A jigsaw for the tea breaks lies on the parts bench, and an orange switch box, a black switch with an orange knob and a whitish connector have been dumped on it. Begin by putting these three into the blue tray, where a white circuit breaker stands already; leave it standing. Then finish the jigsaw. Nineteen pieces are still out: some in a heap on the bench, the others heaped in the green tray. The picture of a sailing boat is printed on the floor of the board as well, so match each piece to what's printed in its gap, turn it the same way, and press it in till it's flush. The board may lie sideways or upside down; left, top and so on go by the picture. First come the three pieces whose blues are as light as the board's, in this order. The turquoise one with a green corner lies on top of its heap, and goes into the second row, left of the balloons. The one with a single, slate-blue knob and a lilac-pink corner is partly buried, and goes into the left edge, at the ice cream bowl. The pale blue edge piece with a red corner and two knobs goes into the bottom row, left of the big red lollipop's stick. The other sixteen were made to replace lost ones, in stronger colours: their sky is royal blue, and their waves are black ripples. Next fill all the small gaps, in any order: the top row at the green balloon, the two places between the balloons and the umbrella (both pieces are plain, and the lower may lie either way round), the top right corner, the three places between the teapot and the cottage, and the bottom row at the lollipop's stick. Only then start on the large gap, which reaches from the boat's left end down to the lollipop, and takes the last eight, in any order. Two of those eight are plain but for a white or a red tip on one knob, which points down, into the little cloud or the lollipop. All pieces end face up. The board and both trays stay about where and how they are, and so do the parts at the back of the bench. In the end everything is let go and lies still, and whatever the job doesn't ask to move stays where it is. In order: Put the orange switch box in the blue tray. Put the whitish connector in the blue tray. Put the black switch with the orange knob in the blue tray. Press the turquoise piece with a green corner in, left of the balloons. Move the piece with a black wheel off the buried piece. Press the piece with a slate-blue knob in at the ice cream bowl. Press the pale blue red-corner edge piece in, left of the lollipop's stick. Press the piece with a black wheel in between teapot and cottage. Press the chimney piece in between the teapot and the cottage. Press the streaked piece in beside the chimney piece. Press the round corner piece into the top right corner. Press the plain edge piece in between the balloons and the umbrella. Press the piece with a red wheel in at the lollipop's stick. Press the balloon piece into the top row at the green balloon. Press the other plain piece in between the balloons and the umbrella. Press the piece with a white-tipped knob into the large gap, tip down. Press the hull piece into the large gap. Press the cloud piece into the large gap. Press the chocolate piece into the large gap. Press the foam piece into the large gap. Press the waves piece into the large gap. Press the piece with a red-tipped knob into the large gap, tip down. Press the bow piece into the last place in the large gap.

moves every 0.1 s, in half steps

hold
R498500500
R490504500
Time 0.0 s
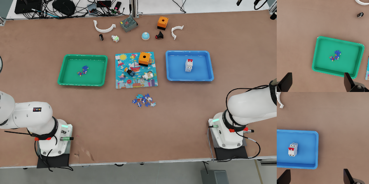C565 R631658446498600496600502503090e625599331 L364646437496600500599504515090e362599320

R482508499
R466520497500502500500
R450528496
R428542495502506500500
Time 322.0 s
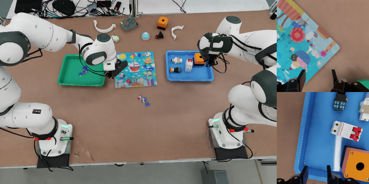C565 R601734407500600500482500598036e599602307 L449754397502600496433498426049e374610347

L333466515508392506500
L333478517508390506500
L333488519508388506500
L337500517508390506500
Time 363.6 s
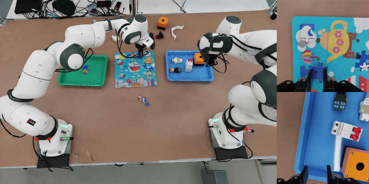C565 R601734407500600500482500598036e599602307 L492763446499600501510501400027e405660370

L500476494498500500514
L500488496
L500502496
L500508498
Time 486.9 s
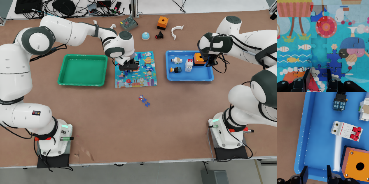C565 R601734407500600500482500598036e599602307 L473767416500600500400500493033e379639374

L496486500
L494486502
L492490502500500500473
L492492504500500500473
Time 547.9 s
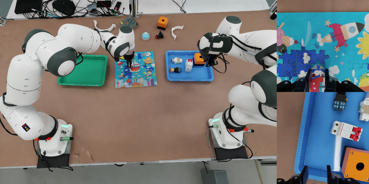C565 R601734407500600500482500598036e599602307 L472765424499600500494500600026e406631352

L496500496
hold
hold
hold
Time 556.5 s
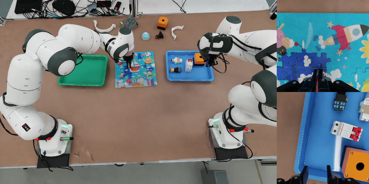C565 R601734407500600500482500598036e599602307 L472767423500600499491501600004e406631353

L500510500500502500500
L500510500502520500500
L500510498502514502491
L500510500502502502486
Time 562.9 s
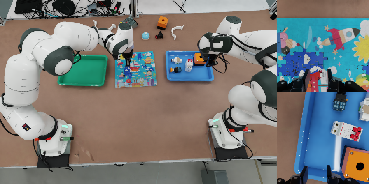C565 R601734407500600500482500598036e599602307 L470761425499600499492501600035e404628352

L506502504
L506500506
L506500504
L504502502
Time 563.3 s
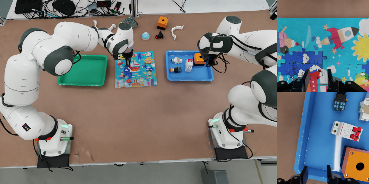C565 R601734407500600500482500598036e599602307 L471761425499600500493500600035e404628352

hold
hold
hold
L502512496500500500485
L504520492500500500485
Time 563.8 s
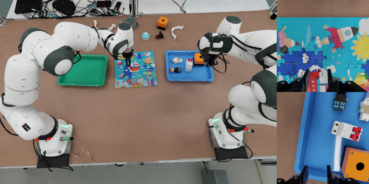C565 R601734407500600500482500598036e599602307 L471761425500600500493500600027e405628352

L507530488500500500472
L509534486500500500486
L511530488500500500486
L508526494
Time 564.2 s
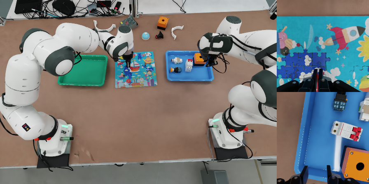C565 R601734407500600500482500598036e599602307 L471764423500600500494500600006e405629352

L508522498
L506518500
L506516500
L506516500
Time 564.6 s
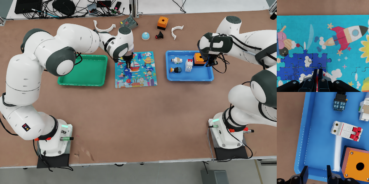C565 R601734407500600500482500598036e599602307 L471766423500600500494500600006e406630352

L506516500
L506514500
L506514500
L506512502
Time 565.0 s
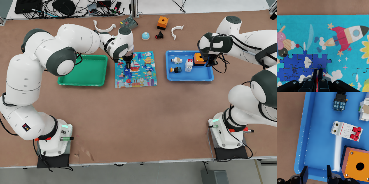C565 R601734407500600500482500598036e599602307 L471767423500600500494500600006e406630353

L506512504
L506510506
L506510508
L506508508
L506508510
L505508512
L505508512
L505508512
L505508512
L505508512
L505508512
L506508510
L504508506
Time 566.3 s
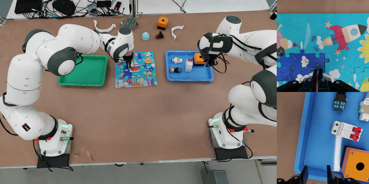C565 R601734407500600500482500598036e599602307 L471767424500600500493500600006e406631353

L502508502
L500508500
L498508498
L498506496
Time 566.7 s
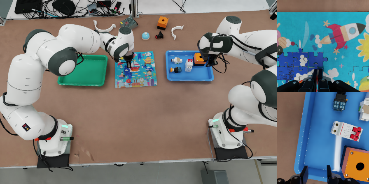C565 R601734407500600500482500598036e599602307 L472767425500600500493500600006e406632353

L498506496
L498506496
L498506496
L498506496
L498506496
L498506496
L496506498
L496506498
L494506498
L492506498
L492506498
L490506500
L490506500
L490506500
L490506500
L490506500
L490506500
L490506500
L490506500
L490506500
L490506500
L490506500
L490506500
L490506500
L490506500
L490506500
L490506500
L490506500
L488506499
L486504499
L486504499
L486504499
L486504497
L486504497
L486504497
L486504497
L486504497
L486504497
L486504497
L486504497
L486504497
L486504497
L486504497
L486504497
L486504497
L486504497
L486504497
L486504497
L486504495500496500495
L486504495500494500514
L486504493500492500500
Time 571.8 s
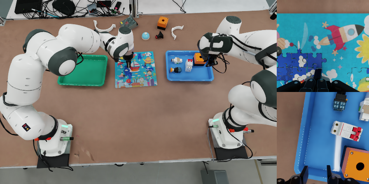C565 R601734407500600500482500598036e599602307 L471767425500600500493500600008e406632353

L488504489498490500500
L488504489498492500491
L490500490500494500486
L490500490500496500487
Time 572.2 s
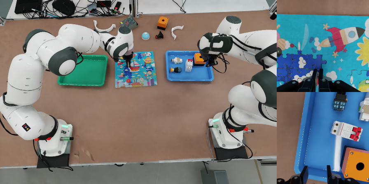C565 R601734407500600500482500598036e599602307 L470768426500600500491499600007e406632354

L493502486
L497500486
L497500486
L497500486
L497500486
L497500486
L497500486
L497500486
L497500486
L497500486
L497500486
L497500486
L497500486
L497500486
L498496492
L500492500
L500484500
L500476500
L500470498498500500494
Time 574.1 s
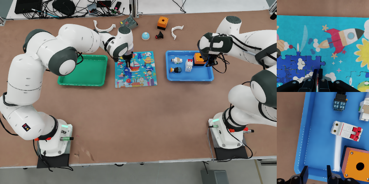C565 R601734407500600500482500598036e599602307 L470768426499600501490499600006e406632354

L502464496498502500514
L504448492498514498500
L507434488498524498500
L505412482498544498491
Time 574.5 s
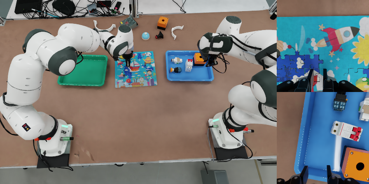C565 R601734407500600500482500598036e599602307 L470766427499600500497500600020e405631353

L503394474498560498486
L503372466500580500540
L500360460500596500540
L498350454500612500540
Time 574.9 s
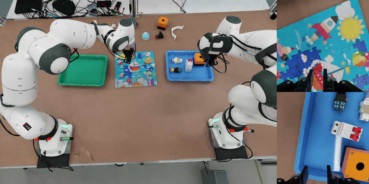C565 R601734407500600500482500598036e599602307 L473752426500600500537500593027e401625351

L494348448500622500540
L490348444500626500540
L489350441500630500540
L487358441500624500530
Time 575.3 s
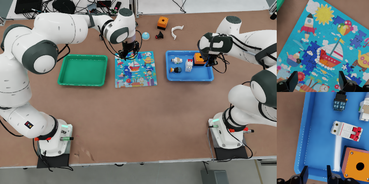C565 R601734407500600500482500598036e599602307 L475733421500600499586500552081e395618347

L486364443502620500516
L484376449502604500500
L484388453504592502500
L484402459504572502500
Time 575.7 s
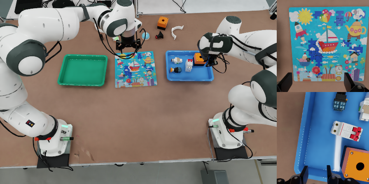C565 R601734407500600500482500598036e599602307 L475717417501600499600499501090e390612342

L486414463504556502500
L485428469502538502500
L487438475502526502500
L489450479502516502500
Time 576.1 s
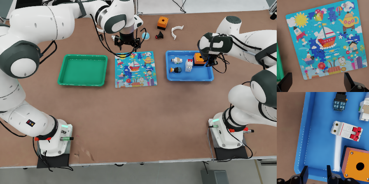C565 R601734407500600500482500598036e599602307 L474709415500600499599500483090e388610339

L493456482502510500500
L493464482502506500500
L493468482
L493470480
L493470480
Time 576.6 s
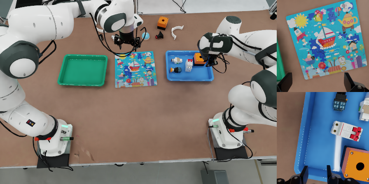C565 R601734407500600500482500598036e599602307 L474708415500600499598499482090e387609338

L493470480
L493472482
L491482486
L492494492
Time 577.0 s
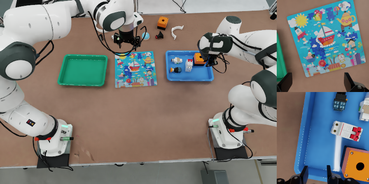C565 R601734407500600500482500598036e599602307 L474704413500600500598500480090e386608336

L492504494
L496510496
L500510500
L504504502
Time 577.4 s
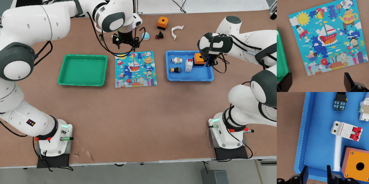C565 R601734407500600500482500598036e599602307 L472705412499600500598501480090e385607335

L508500504
L508500504
L508500502
L506500502
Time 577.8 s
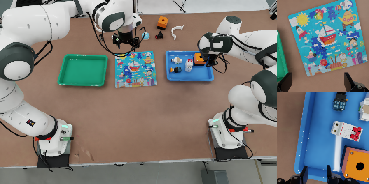C565 R601734407500600500482500598036e599602307 L473704413500600500598500480090e385607335

L504500500
hold
hold
hold
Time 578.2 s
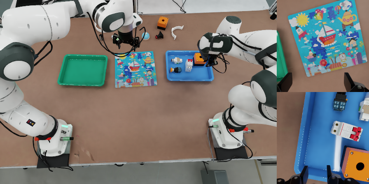C565 R601734407500600500482500598036e599602307 L473704413500600500598500480090e385607335

hold
hold
hold
hold
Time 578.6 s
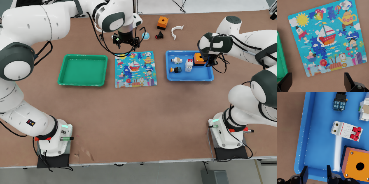C565 R601734407500600500482500598036e599602307 L473704413500600500598500480090e385607335

hold
hold
hold
hold
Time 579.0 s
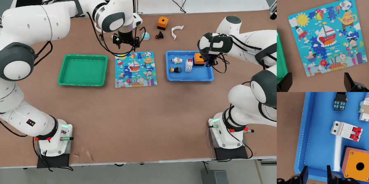C565 R601734407500600500482500598036e599602307 L473704413500600500598500480090e385607335

done
